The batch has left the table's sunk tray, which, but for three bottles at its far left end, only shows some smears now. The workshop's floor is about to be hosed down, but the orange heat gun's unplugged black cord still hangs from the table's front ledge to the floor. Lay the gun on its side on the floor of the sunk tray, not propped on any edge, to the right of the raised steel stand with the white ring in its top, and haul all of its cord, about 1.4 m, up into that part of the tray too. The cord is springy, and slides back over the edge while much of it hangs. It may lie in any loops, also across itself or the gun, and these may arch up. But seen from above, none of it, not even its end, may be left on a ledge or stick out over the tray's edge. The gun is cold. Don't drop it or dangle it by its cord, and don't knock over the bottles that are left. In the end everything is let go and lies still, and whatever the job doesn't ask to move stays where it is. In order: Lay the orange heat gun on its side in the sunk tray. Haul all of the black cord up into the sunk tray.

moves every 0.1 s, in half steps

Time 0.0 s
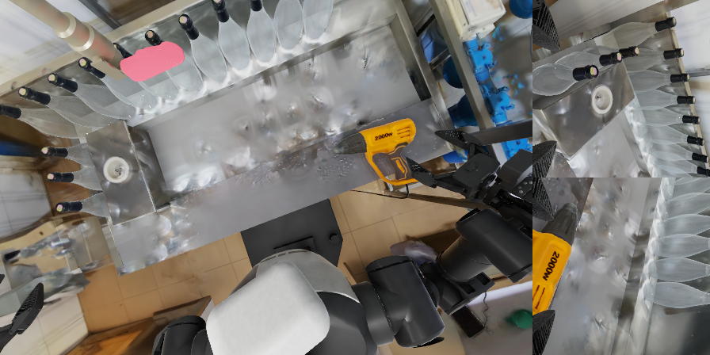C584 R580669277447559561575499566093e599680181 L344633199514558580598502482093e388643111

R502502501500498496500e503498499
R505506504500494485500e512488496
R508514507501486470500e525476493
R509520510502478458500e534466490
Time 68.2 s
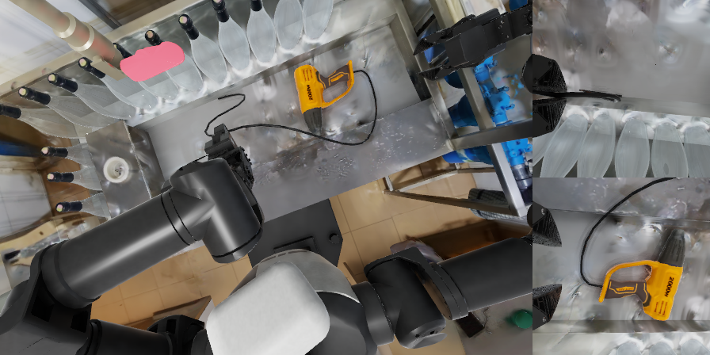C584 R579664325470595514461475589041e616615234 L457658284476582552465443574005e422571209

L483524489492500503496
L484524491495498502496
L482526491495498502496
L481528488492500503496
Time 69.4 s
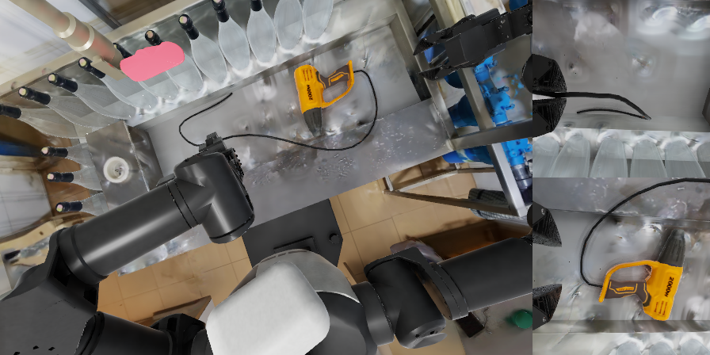C584 R579664325470595514461475589041e616615234 L447671280471585543468449580005e420575212

L482530491495498502496
L482530491495500502496
L482528491493500501496
L483528489493500501496
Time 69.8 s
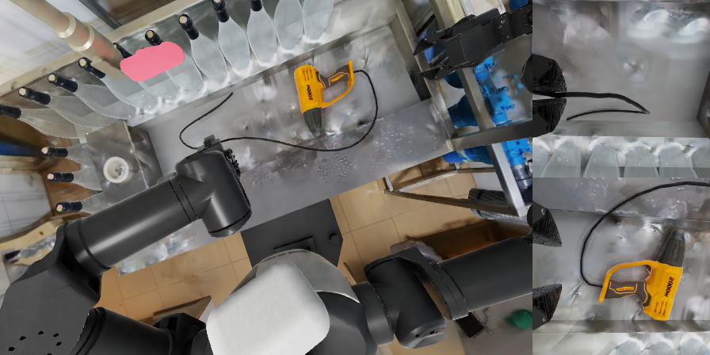C584 R579664325470595514461475589041e616615234 L443676279469586540469451581005e419578213

L486524492
L486526492496500500496
L485528494494500500496e499506504
L484530491493498501496e500508506
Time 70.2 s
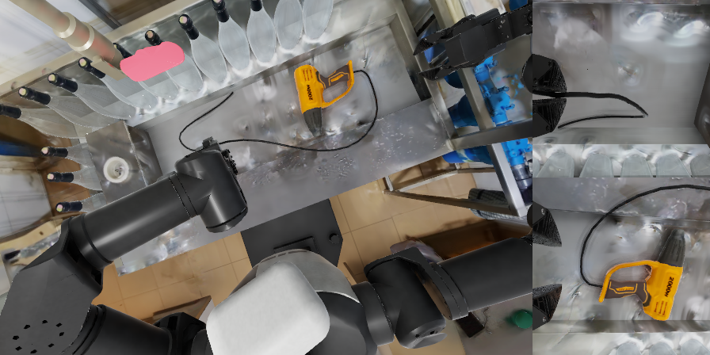C584 R579664325470595514461475589041e616615234 L441680278468587538470453583005e418579214

L481528493495498502496
L486530492495500502496
L484530491
L484530491494500500496
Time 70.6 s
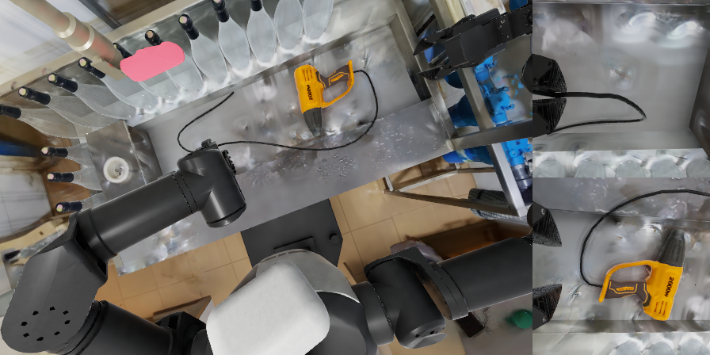C584 R579664325470595514461475589041e616615234 L438685277467587536471454584005e417582216

L485526494
L488526493496500500496
L487528495
L486532492495500502496
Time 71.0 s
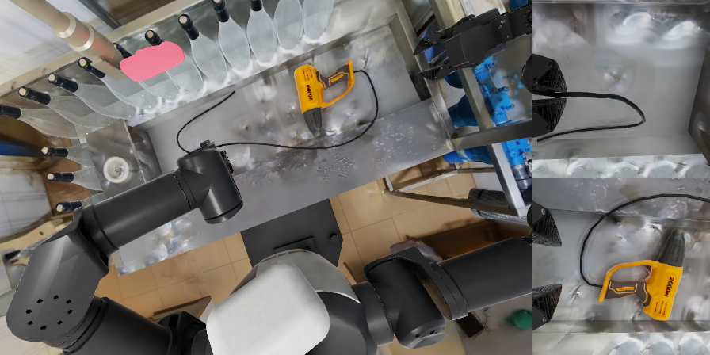C584 R579664325470595514461475589041e616615234 L435690277466588534472456585005e416584217

L484532491
L486530492496500500496
L485530494496500500496
L486532492494500500496
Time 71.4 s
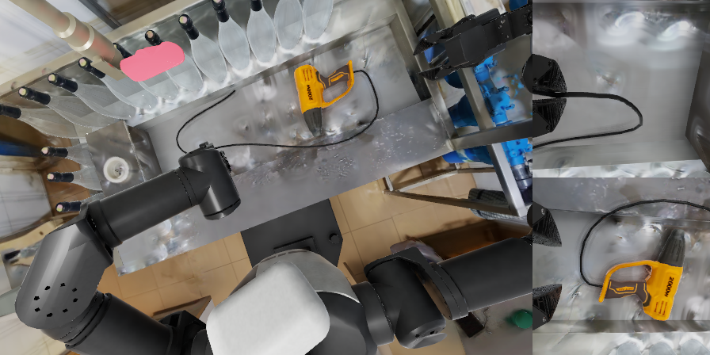C584 R579664325470595514461475589041e616615234 L432695276466588532473458586005e415587218

L488526493
L487526495496498500496
L487528495
L487532495496500500496
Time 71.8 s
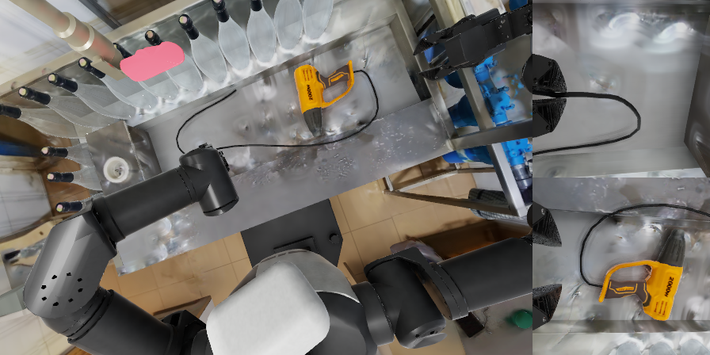C584 R579664325470595514461475589041e616615234 L430700276465589530473459587005e414590219

L485530494
L483530493496500500496
L483530493
L486532492496498500496e488528508
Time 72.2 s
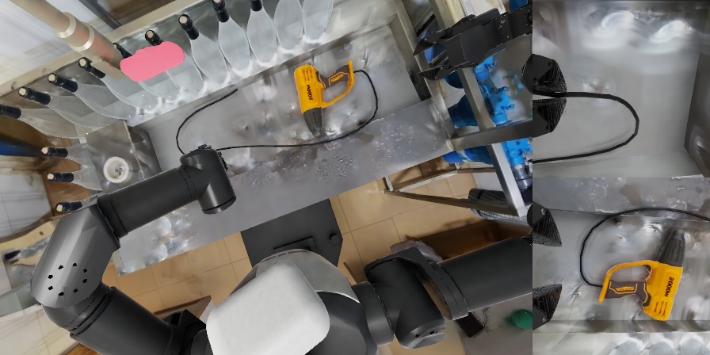C584 R579664325470595514461475589041e616615234 L427705276465589529474461588005e413593220

L487526495496498500496e489526506
L490526494496500500496
L487526495496500500496
L484530491
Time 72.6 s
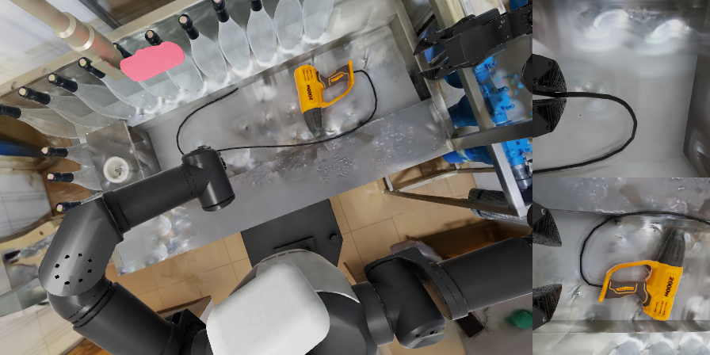C584 R579664325470595514461475589041e616615234 L424710275464589527475462589005e412597221

L483530493496498500496
L485530494
L485530494496500500496
L485530494
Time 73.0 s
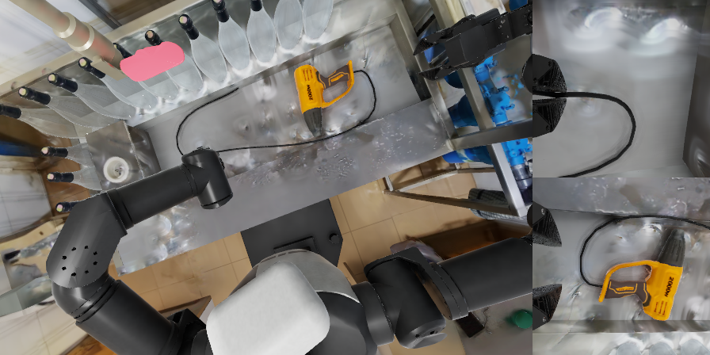C584 R579664325470595514461475589041e616615234 L422715275464589526475464590005e411600222

L485526494496500500496e490526503
L488524493e490528503
L491522494496498500496
L491520496
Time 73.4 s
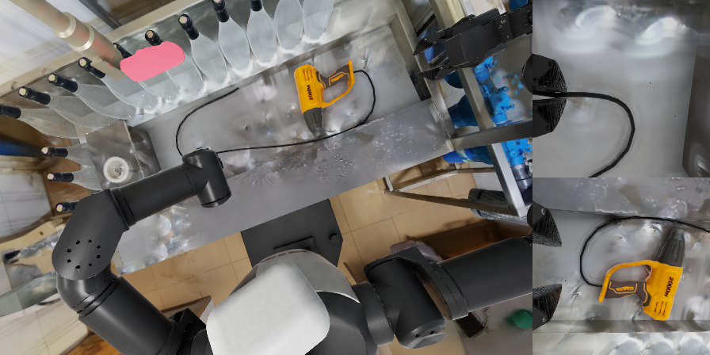C584 R579664325470595514461475589041e616615234 L419719274463590524476466591005e409604223

L491520496
L492520493
L493516495496500500496
L493514497
